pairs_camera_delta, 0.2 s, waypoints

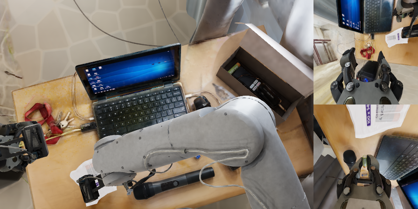R -90 203 1023, 2 32 95, -37 -88 30, 12. L -289 82 833, 42 -24 87, 25 96 15, 62. Camera 1104, 0 -25 -97

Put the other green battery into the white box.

R: position x=+40 y=-39 z=-31 rotation rx=+3.8 ry=-1.9 rz=-2.9 grip=-12 | L: position x=+0 y=+0 z=+0 rotation rx=-0.1 ry=+0.2 rz=+0.0 grip=-1
